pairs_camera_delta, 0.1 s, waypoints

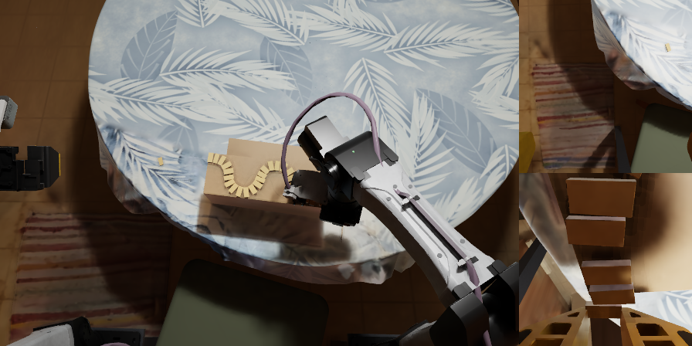R 157 66 793, 14 33 93, 28 -92 28, 18. L -381 -16 655, 0 -9 100, 100 3 0, 94. Camera 910, 0 -37 -93

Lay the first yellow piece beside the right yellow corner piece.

R: position x=+0 y=-10 z=-9 rotation rx=+3.6 ry=-0.7 rz=+0.8 grip=-2 | L: position x=+0 y=+0 z=+0
